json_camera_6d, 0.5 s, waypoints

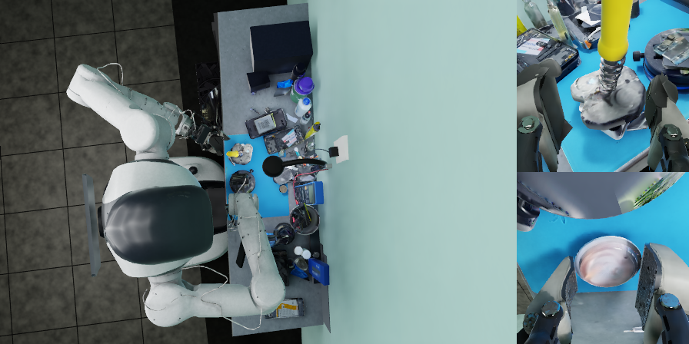R -54 134 1471, -1 7 100, 100 -4 1, 44. L -135 -103 1394, 89 45 11, -46 88 14, 57. Camera 1510, 2 -8 -100
{"right": {"position": [-0.054, 0.134, 1.471], "rotation": [-0.044, -0.996, 0.073, 0.999, -0.043, 0.012], "gripper": 0.044}, "left": {"position": [-0.135, -0.103, 1.394], "rotation": [0.037, 0.173, -0.984, -0.461, 0.877, 0.136], "gripper": 0.057}}

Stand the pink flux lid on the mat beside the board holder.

{"right": {"position": [-0.060, 0.135, 1.485], "rotation": [-0.051, -0.996, 0.072, 0.999, -0.050, 0.016], "gripper": 0.034}, "left": {"position": [-0.135, -0.103, 1.395], "rotation": [0.036, 0.172, -0.984, -0.461, 0.877, 0.136], "gripper": 0.057}}
